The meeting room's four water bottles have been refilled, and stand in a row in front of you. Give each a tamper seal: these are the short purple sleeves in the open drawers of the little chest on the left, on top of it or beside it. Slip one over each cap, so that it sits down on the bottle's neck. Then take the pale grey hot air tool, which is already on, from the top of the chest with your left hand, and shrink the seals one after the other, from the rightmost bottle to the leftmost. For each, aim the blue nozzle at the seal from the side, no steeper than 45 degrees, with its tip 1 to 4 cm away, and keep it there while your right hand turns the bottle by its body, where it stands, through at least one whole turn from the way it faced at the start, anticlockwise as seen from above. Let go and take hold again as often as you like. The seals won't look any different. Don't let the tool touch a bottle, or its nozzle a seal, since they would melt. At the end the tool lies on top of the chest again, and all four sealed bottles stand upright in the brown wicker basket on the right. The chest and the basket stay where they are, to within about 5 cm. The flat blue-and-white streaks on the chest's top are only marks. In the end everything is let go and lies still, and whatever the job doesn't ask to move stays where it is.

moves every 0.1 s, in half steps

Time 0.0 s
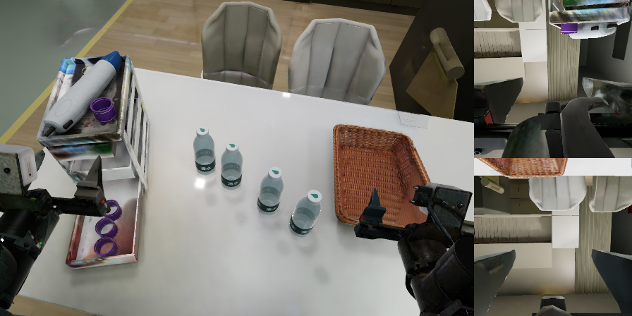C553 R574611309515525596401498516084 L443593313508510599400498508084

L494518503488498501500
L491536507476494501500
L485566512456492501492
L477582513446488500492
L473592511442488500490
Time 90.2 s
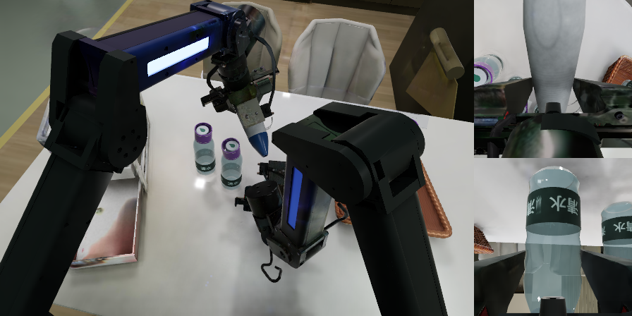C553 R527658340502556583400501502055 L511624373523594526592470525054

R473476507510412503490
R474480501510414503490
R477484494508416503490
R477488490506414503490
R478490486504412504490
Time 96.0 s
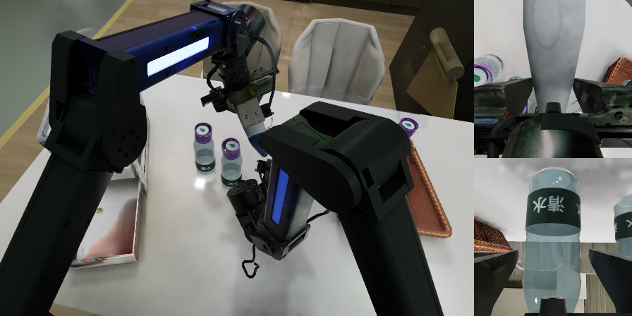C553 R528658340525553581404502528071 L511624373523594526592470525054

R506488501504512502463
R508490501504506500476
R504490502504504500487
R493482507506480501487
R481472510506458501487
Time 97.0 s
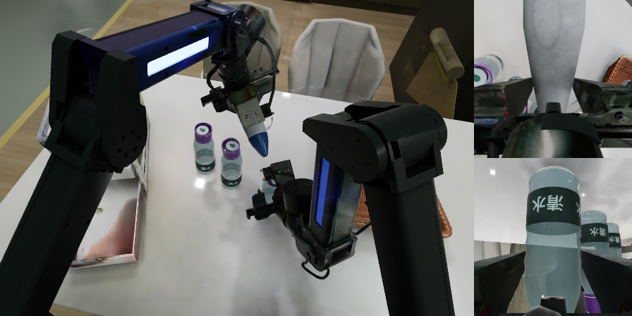C553 R525658339470556578406499465055 L511624373523594526592470525054

R477488490506416503490
R478488486504412504490
R482490482502410504490
R484490480502416504490
R485490477502424504490
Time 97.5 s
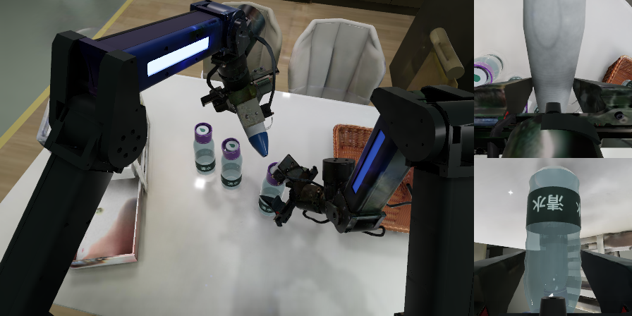C553 R524658337430555545445498417055 L511624373523594526592470525054

R486488479503434506490
R488488479501440506490
R490486479501446506490
R490484479501448508490
R490484479501450510490
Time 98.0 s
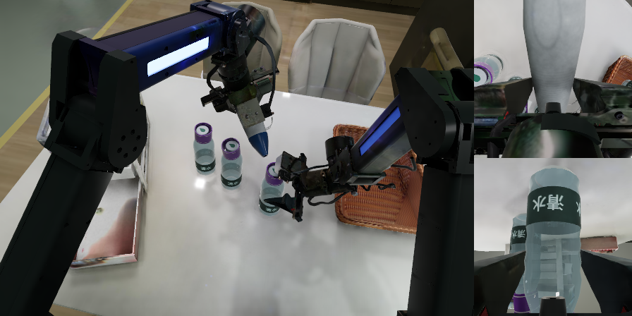C553 R523658336418556513483498401055 L511624373523594526592470525054

R490484479499452510490
R490482481499454510490
R490480481499454510490
R490480483497456512490
R491480487497458510490
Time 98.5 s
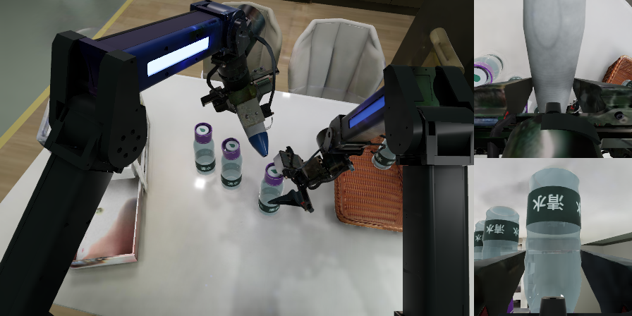C553 R523658334418555483519498402055 L511624373523594526592470525054

R491482493499470508490
R492484497499478508490
R492484497499490508490
R493484495497498506490
R493484495495502507490
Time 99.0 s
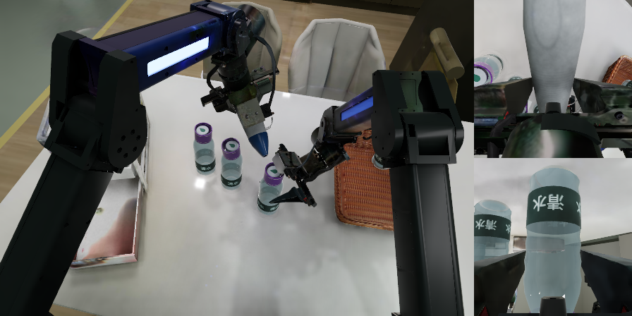C553 R522658334421554473532500405055 L511624373523594526592470525054

R494484497495502507490
R494482497495502507490
R494484497497502506490
R494484499497502506490
R494484499497502506490
R494484501497502506490
R494484499497502506490
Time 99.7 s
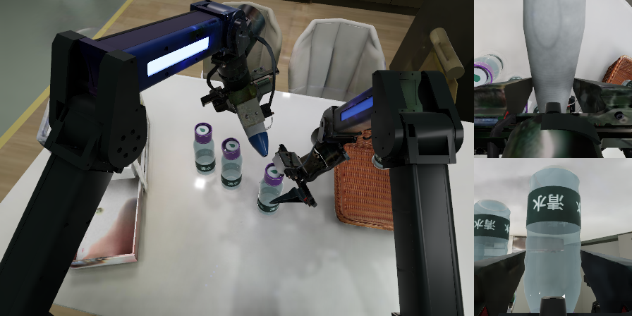C553 R522658334421554472533500406055 L511624373523594526592470525054

R494484499497502506490
R494484499495502507490
R494482499495502507490
R494484499495504507490
R494484499497504506490
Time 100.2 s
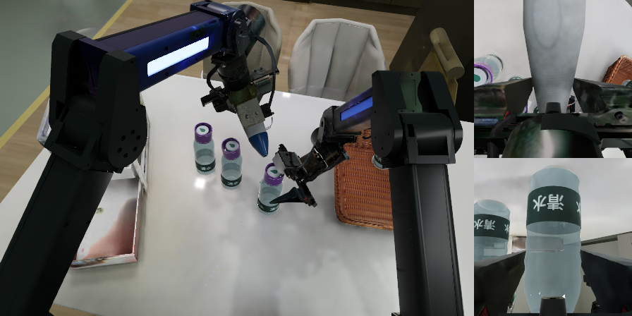C553 R523658334421554472533500406055 L511624373523594526592470525054

R494484499497504506490
R494484499496502504490
R494484499496502504490
R494484499496502504490
R494484499496502504490 L494488501498502500490
R494484499496502504490 L488476501500504498490
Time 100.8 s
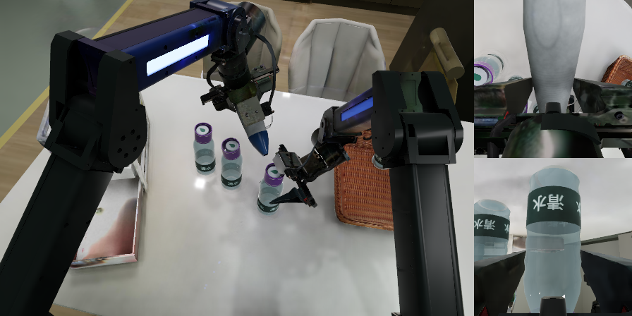C553 R523658334420554472533500405055 L511622373524593526592469525054

R495466494496502504490 L479458530511506489490
R499452490496502504490 L468444556520510482490
R521428510498524504490 L454440577526510477490
R543414528500546504490 L450448576526512477490
R569422557503570506490 L458472559522516482490
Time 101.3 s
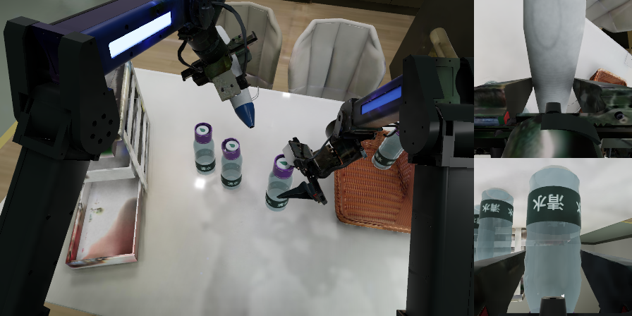C553 R528646334418555485516498401055 L501612386538585537588454515054

R577438576505582508490 L463488548521520486490
R576456574505582508490 L470496537517520490490
R570456571505578510490 L481498530513518491490
R568454567507576509490 L490504521509514493490
R569456565509576507490 L494508515506510495490
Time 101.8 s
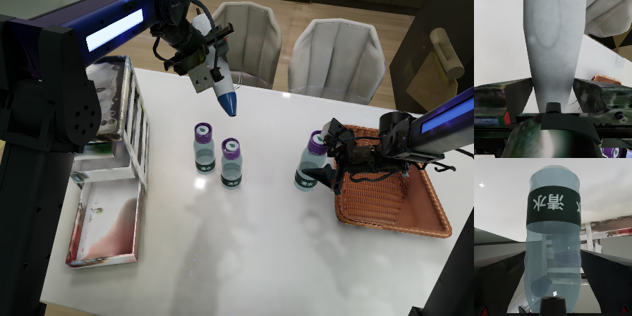C553 R546639346425555536454496411055 L494611393546579541586449502054

R573462563510580503490 L501504510504506496490
R577464562510582503490 L507502505504504496490
R581464562512584501490 L508502503502504496490
R585462559514586498490 L506502503
R589464557514586497490 L506500501
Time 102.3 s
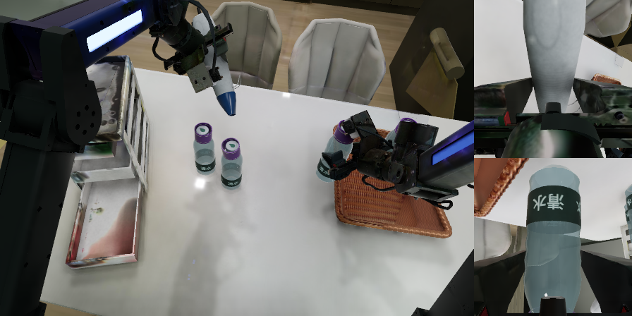C553 R563638354462557573410496456055 L494611394547578541586448500054

R593464556514586497490 L506504501
R603464557514586497490 L506504499
R611466556515586494490 L506504499
R619468560517586494490 L506504499
R623472559517586492490 L506504499
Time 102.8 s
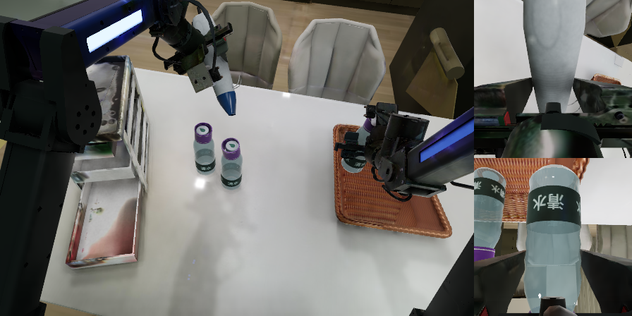C553 R584639363514559580402499518055 L494610394547578541586448500054

R608498555517572494490 L506504501
R592526548517560494490 L506504501
R556552532515536494490 L506504499
R535556522515520492490 L506504499
R520530516517510492490 L506504499
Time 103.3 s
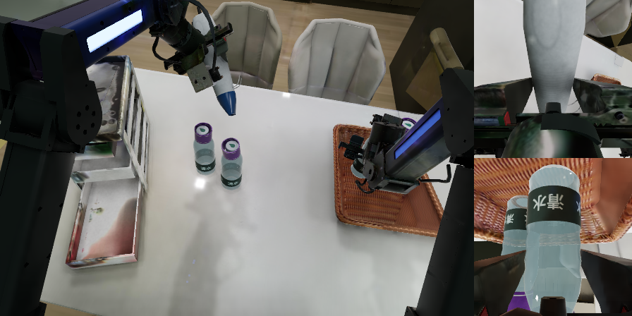C553 R596655368537559572411501545055 L494611394547578541586448500054

R515508512517508492490 L506504499
R515492508515508494490 L506504499
R512496501512506495490 L506504499
R512496499508506495524 L506504501
R512494499506506495524 L506504501
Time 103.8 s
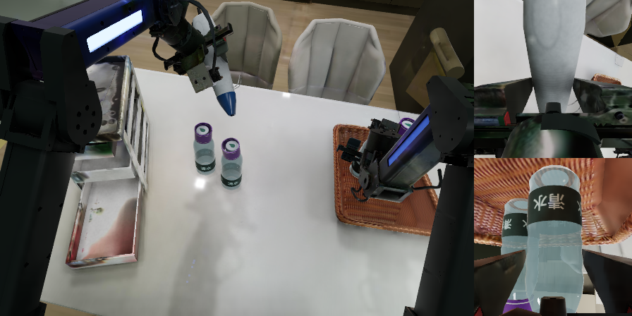C553 R596657368538555575411500546068 L494611394547578541586448500054

R512494499504506496517 L506502501
R512492501504506496500 L506502501
R512492501506506495500 L506502501
R512492501506506495500 L508504499
R512490503506506495500 L506504499
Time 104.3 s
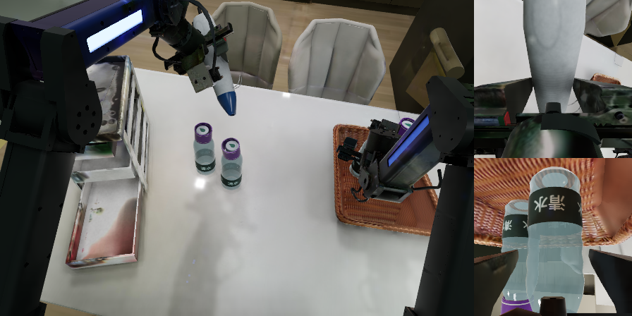C553 R596657368538555574411500546078 L494611394548578541585448500054

R512492501506506495500 L504504502
R512492501506506495500 L504504502
R512490501506506495500 L504504502
R512490501506506495500 L504504502
R512490503506506495500 L504504502
R512490503506506495500 L504502502
R512490503506506495500 L504502502
R512490503506506495500
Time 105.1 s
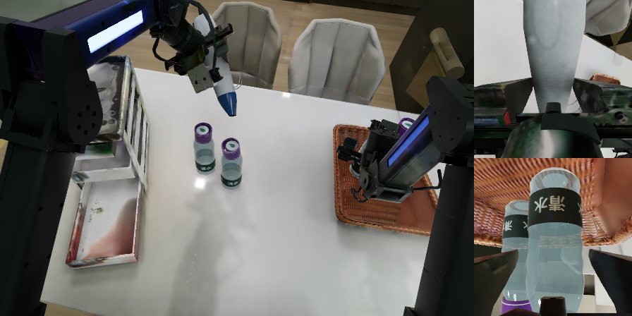C553 R597657368539555574411500546078 L494611394548578541585448500054

R512490503506506495500
R510492501504504498500
R506496499
R504498500
hold
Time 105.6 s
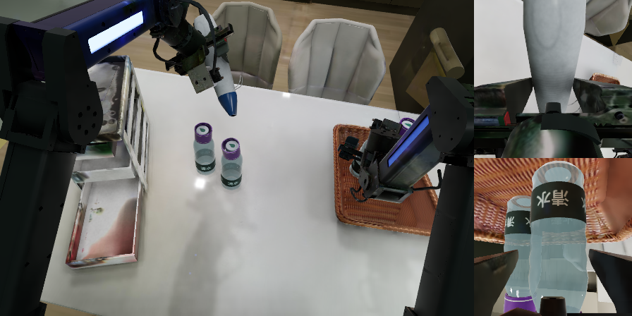C553 R598656368540553575412500547078 L495611394549577541585447499054

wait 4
R497488488
R489476475
R473452455
R461436440504498498500
R432452433502484498500
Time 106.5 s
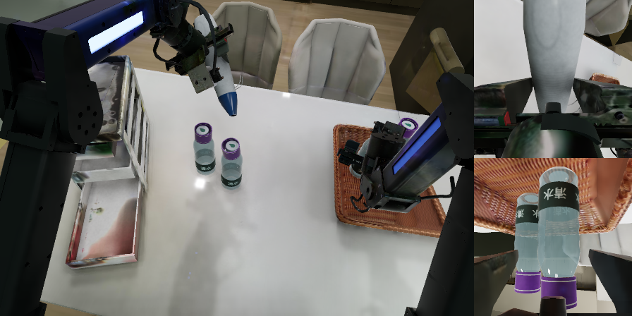C553 R592648358540553575411501546078 L495611394549577541585447499054

R410476431500474498500
R378494455498462500500
R363496479500456500500
R354496492502454502500
R356500491500456500500
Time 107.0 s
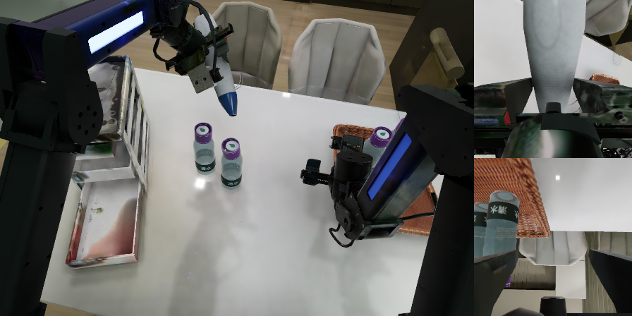C553 R562647349516554582402501518078 L495611394549577541585447499054

R356500493502456500500
R356502493502456500500
R356502491500456502500
R356502489500456502500
R366506484500460500500
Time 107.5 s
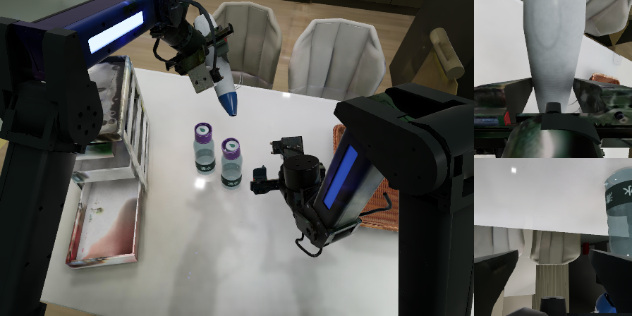C553 R528647348486552584401500484078 L495611394549577541585447499054

R373508481500462498500
R408504486500472498500
R437502491500480500500
R471504493498490500500
R487504493498494498500
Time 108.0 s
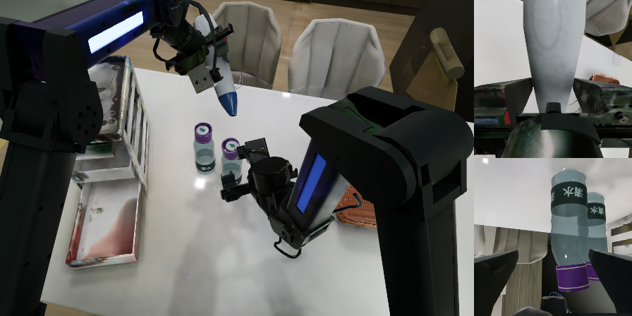C553 R511647346473552581405500468078 L495611394549577541585447499054

R496504496
R496504496
R496502496
R498502496
R498502496
R498502496
R498502496
R498502496
R498502496
R498502498
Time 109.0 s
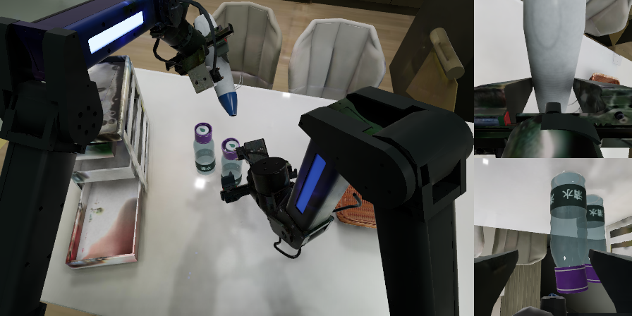C553 R511648346472552581405500467078 L495611394549577541585447499054

hold
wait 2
R493508509500506500500 L495506494504500500490
R486516520500514500500 L489510489506500499490
R483528530500532498500 L484514480506500501490
R484536538500546498500 L480506480510498501490
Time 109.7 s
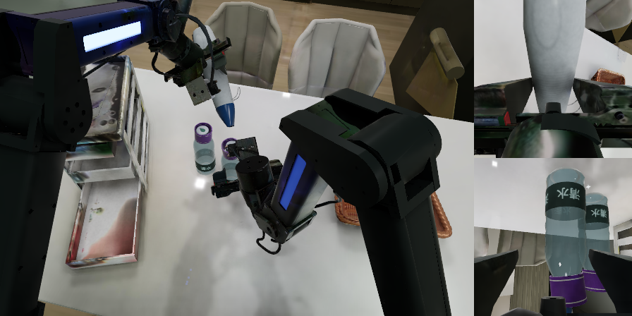C553 R507651350481552583403501478078 L493617390548578540585448499054

R490536539500554500500 L480504484508498501490
R498532538500558500500 L483502488506498501490
R501522532500546500500 L489496495
R498516520500532500500 L494488503
R499512508498514500463 L495484507
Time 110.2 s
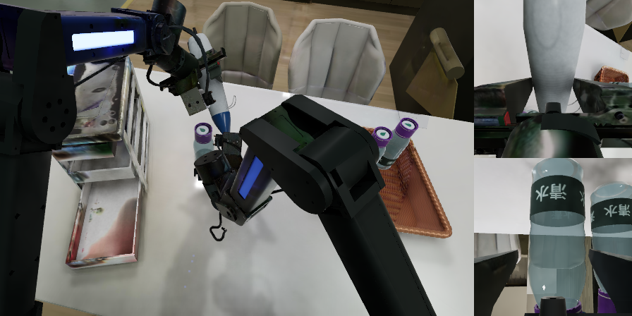C553 R503656358507551586400500508071 L491619387548577541585448498054

R496510500496500500463 L495484507
R500508498498498498477 L494486505
R502508498498500498487 L496486504
R488500499500472500487 L496486504
R474494499500444500487 L496486504
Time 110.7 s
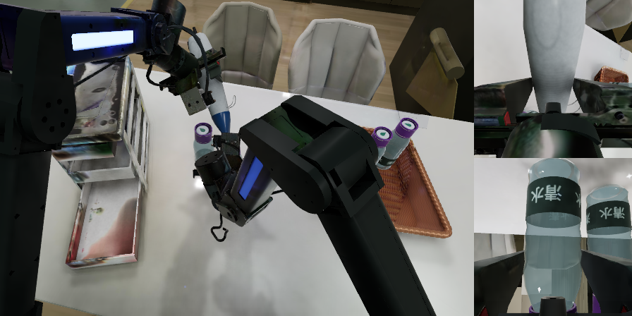C553 R502656358500552586400501499055 L491619387548577542585448498054

R471496493498420500490 L496486504
R475500489498412500490 L496486504
R474502483498408500490 L496490504
R474502479498406500490 L496494502
R477506472498404500490 L496496502
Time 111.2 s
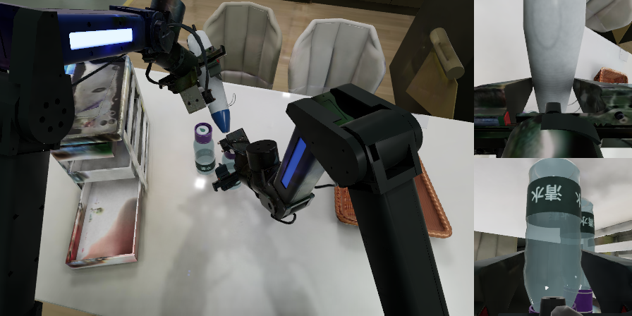C553 R500656358450553568420501440055 L491618387548577543585448498054

R480508466496404500490 L498496502
R484508465494406503490
R490506465494408503490
R492506467494420503490
R495506468494430503490
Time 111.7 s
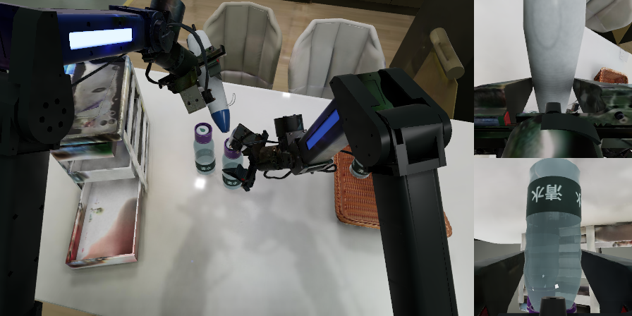C553 R498656355419554523473500404055 L490618387548577543585448498054

R495504472494442503490
R497502474494450505490
R496502480494466505490
R497500486494478505490
R495500488494488505524
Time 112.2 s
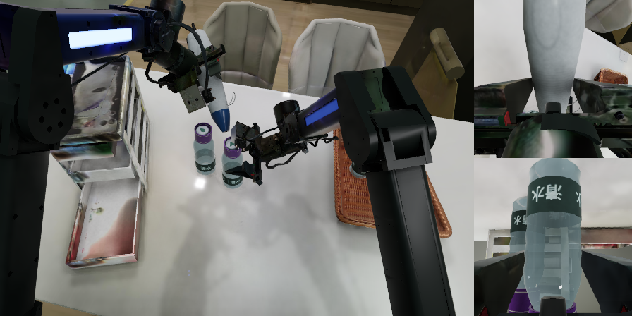C553 R498656354416554500500501400058 L490617388548577543585448498054

R497500486494494505524
R497500488494496503517
R497500492
R497500492
R497502492
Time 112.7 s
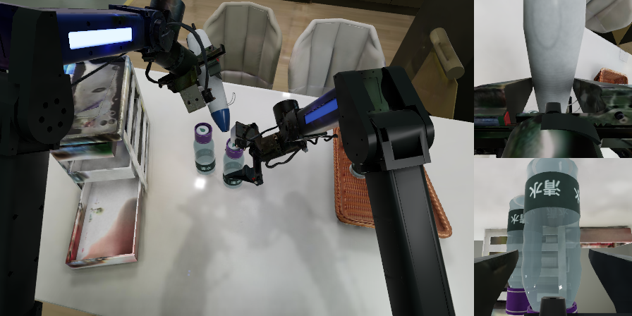C553 R498656354415553498502500400077 L490617388548577543585448498054

R497502492
R497502492
R497502492
R497502492
R497500494
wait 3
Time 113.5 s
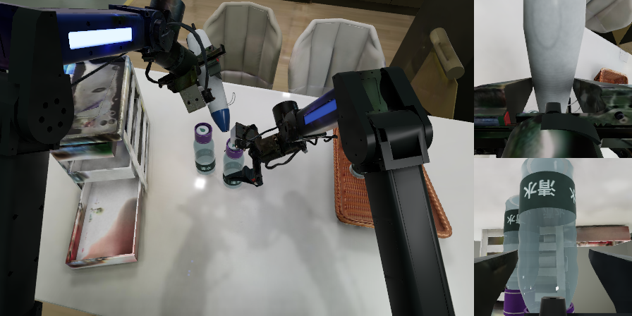C553 R498656353415553497503498400077 L490617388548577543585448498054

hold
R503504512502514502500
R509506525504528502500
R512498535506546501500
R515484543508560499500
R512482541506578501500
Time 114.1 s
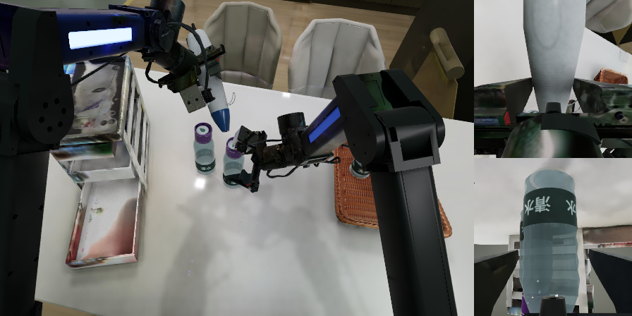C553 R500658355418553521474498403077 L490617388548577543585448498054

R512482539506590501500
R516482533504604504500
R522480532504612504500
R523480528506612503500
R526480521506608503500
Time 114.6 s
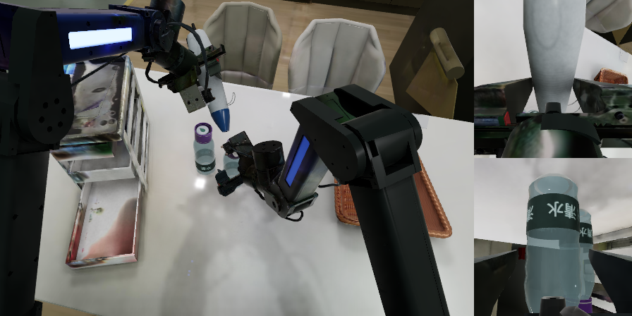C553 R502659357456555571415500447077 L490617388548577543585448498054

R528484515506606501500
R529486509506604499500
R521488506504582502500
R514492502504560502500
R516496502504534500464
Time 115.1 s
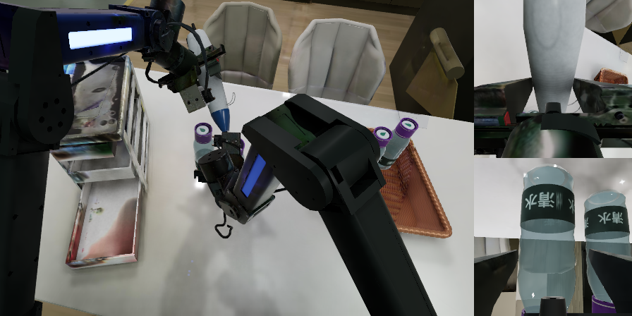C553 R502657359502554584400501502071 L490617388548577543585448498054

R516494502504518500464
R514494502504510500477
R508496503502506502486
R494488503504476502487
R482480502504448502487
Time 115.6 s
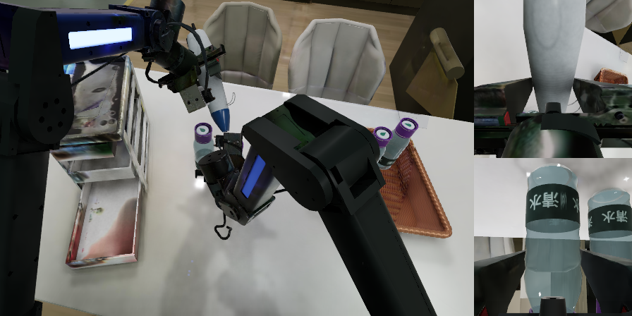C553 R503657359498553585400500498055 L490617388548577543585448498054

R478484498504424500490
R477488492504414498490
R479488490504410500490
R480490484504410500490
R484492480502410502490
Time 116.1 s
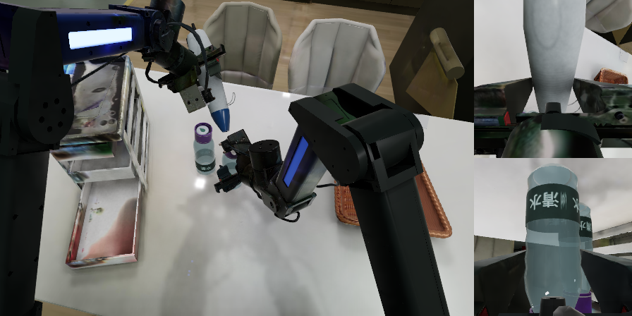C553 R500657357448554566421499438055 L490617388548577543585448498054

R485496477500408502490
R487494477500410502490
R489494477500412504490
R492494479502424504490
R494494481502434504490
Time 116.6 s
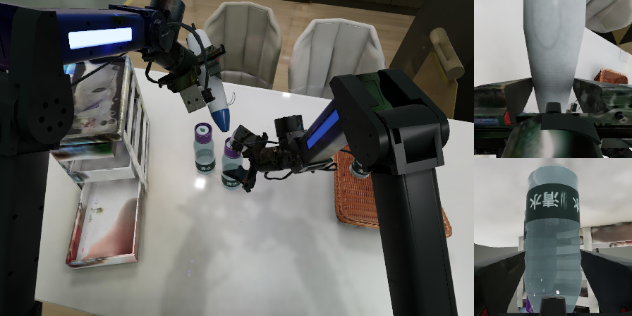C553 R499657354418554521474497404055 L490617388548577543585448498054

R494492485502446504490
R495490487502452504490
R495490492502466504490
R496490496503478506490
R496488498501488506524
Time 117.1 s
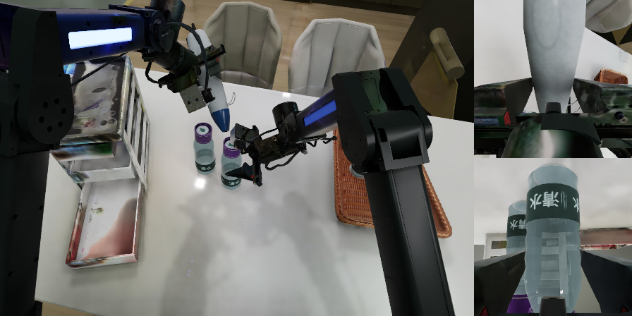C553 R498657353416554498501498400058 L490617388548577543585448498054

R496488498501494506524
R498492498500498504517
hold
hold
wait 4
R503502512504514500500
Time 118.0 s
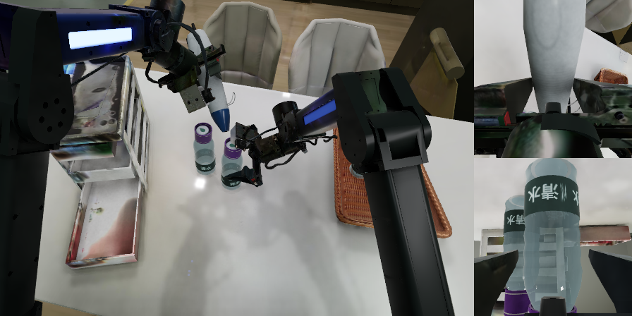C553 R498656353415552497502498400077 L490617388548577543585448498054

R506504519506528501500
R507500529506548499500
R506490534506560499500
R506486534504576502500
R508486533502590502500
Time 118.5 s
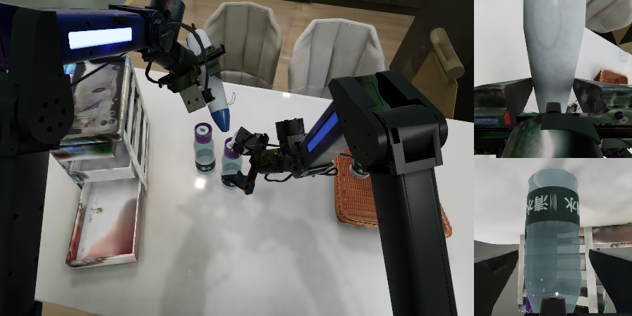C553 R499658355421553532462499408077 L490617388548577543585448498054

R513488531502604504500
R519486528502612504500
R523486524504610504500
R524484520504608504500
R526488513504606502500
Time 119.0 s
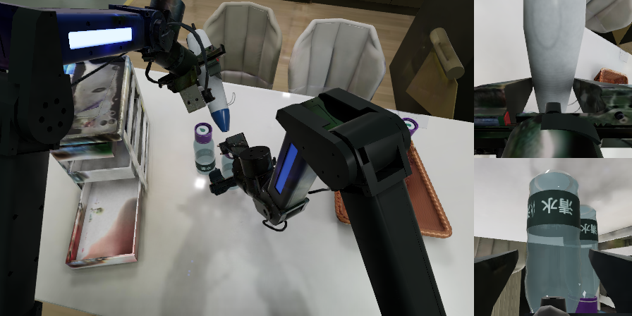C553 R501658357467554578408500461077 L490617388548577543585448498054

R527492505504604500500
R521494504504580500500
R514498500502558500500
R514500502502534500463
R514498500502518498463
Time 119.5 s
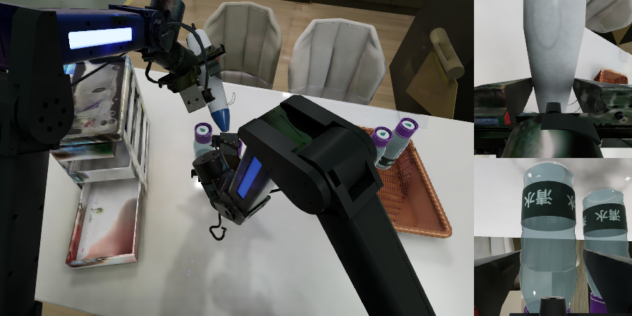C553 R502657358504553585400500505060 L490617388548577543585448498054

R514500500502510498477
R508500499502504498487
R496492500502476500487
R482486500504448500487
R479488496502424498490
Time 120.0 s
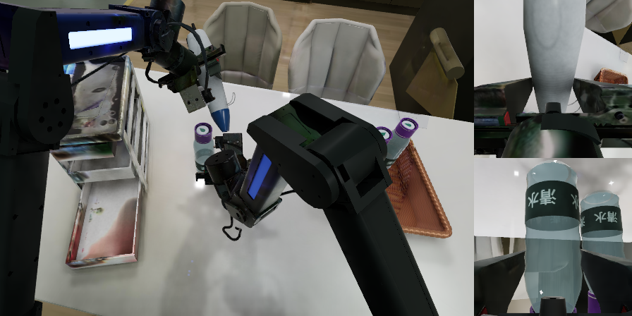C553 R501657358489553584401499487055 L490617388548577543585448498054

R479492492504414496490
R479494490504412498490
R481494488504412500490
R484498482502410500490
R487500477500410500490
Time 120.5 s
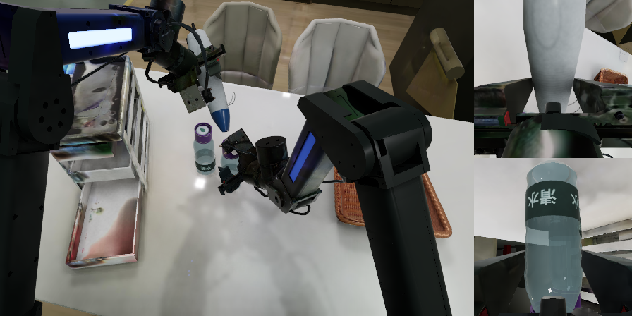C553 R499657356439554558431498428055 L490617388548577543585448498054

R492500479500412500490
R492500479500412502490
R494498481500424502490
R494498481500434502490
R494496483500444502490
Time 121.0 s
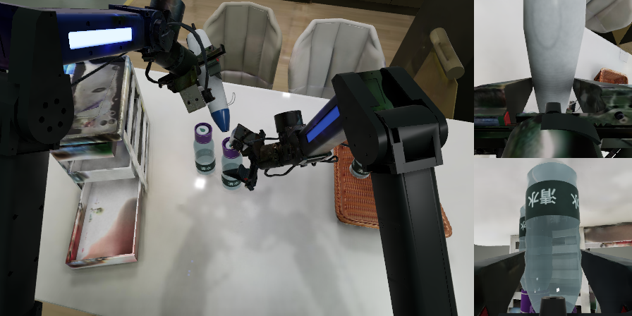C553 R498657354417554514481497402055 L490617388548577543585448498054

R495496487500450504490
R495494490502464504490
R496494496502478504490
R496494496500488504524
R496492496501494506524
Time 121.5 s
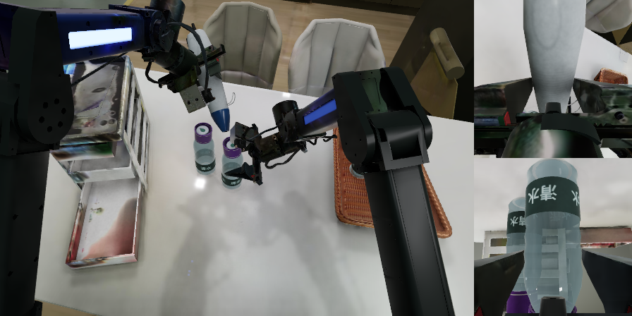C553 R498656354415553498502499400068 L490617388548577543585448498054

R498496496500498504517
hold
hold
hold
hold
R503504512500514500500 L498502502
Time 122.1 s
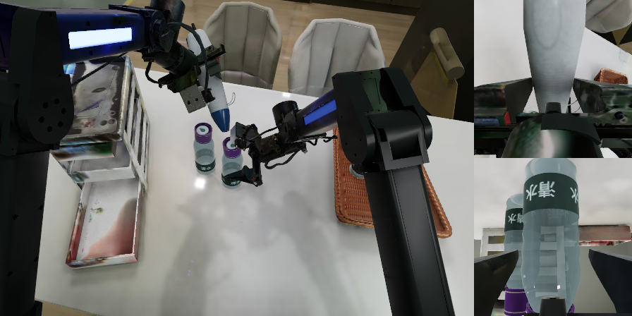C553 R497656353414552498502499400077 L490617388548577543585448498054

R508506519502526500500 L498502504
R509500529504546500500 L498502504
R508490535506560499500 L498504504498500498490
R506486536506578501500 L500508500
R508486533504588502500 L500510500
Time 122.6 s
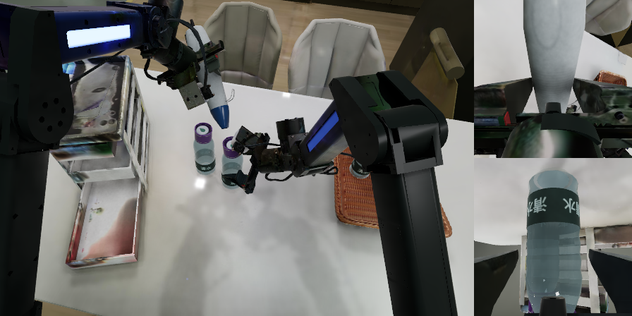C553 R500658355422553532461499408077 L490616389548576544585448498054

R511486531504602504500 L504512498
R517486528502610504500 L504512496
R520486522504610504500 L504510496
R524484518504608504500 L504510496
R525488511504606502500 L504510496
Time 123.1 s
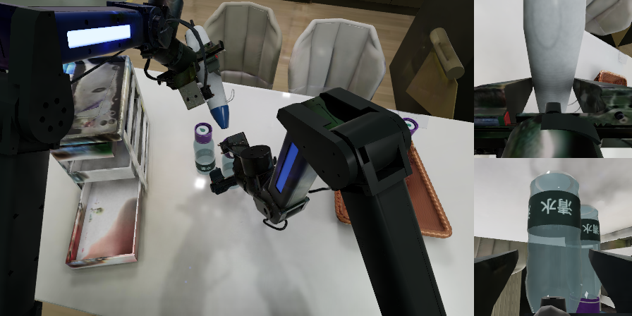C553 R501658358468554578408500462077 L490616389548576544585448498054

R525492505504604500500 L504510498
R517494504504580500500 L504510498
R512496501502558500500 L504510496
R516500500502532500463 L504510496
R514498500502516498463 L504510496
